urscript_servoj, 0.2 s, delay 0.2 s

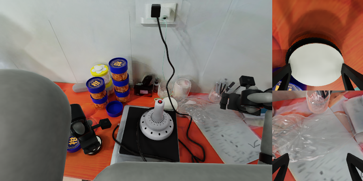R joints 16 16 30 -139 42 89 20, 450 -353 161, 56 -16 -81, -26 -97 1, 89. L joints -31 73 -67 -118 29 54 -15, 318 281 35, 0 -1 -100, -82 -57 1, 77. Torso joints 649. Base. Camera 67 57 644, 70 3 -72, 3 -100 -2
servoj([0.2732, 0.2811, 0.5280, -2.4267, 0.7375, 1.5563, 0.3427]) # right
rq_move(2) # right
servoj([-0.5456, 1.2725, -1.1660, -2.0645, 0.5096, 0.9449, -0.2551]) # left
rq_move(38) # left
set_torso([0.649])
set_base([0.000, 0.000, 0.0000])

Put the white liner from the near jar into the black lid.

servoj([-0.5456, 1.2667, -1.1617, -2.0570, 0.5050, 0.9449, -0.2551]) # left
rq_move(48) # left
set_base([0.000, 0.000, -0.0002])
